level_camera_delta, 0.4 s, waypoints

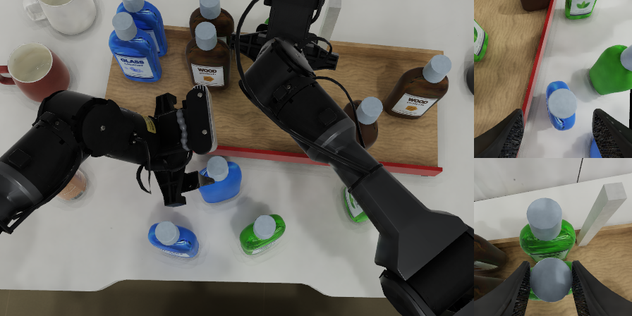R 72 651 367, 13 76 63, 98 1 -22, 34. L -48 661 189, 50 86 7, 12 1 -99, 59. Camera 864, 0 96 28, 100 0 0

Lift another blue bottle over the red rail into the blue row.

R501504500500501499510 L500500500500500500501
